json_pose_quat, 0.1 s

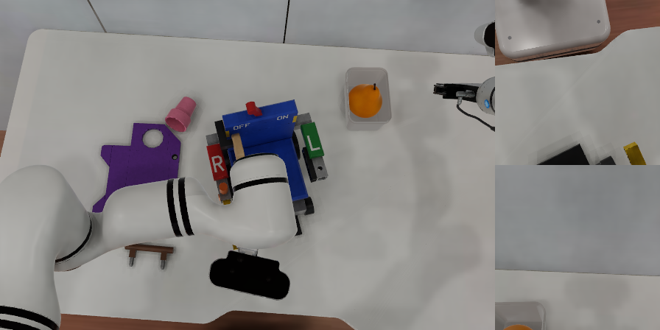R 546 -345 155, 51 1 -86, 1 -100 0, 48. L 297 21 137, 7 5 -100, 19 98 6, 34. Camera 160 18 920, 30 1 -95, 2 -100 0
{"right": {"position": [0.546, -0.345, 0.155], "rotation": [0.003, -0.965, -0.006, -0.264], "gripper": 0.048}, "left": {"position": [0.297, 0.021, 0.137], "rotation": [0.033, 0.098, 0.994, 0.027], "gripper": 0.034}}

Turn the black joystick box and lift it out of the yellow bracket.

{"right": {"position": [0.547, -0.345, 0.155], "gripper": 0.049}, "left": {"position": [0.299, 0.027, 0.137], "rotation": [0.024, 0.257, 0.966, 0.016], "gripper": 0.000}}
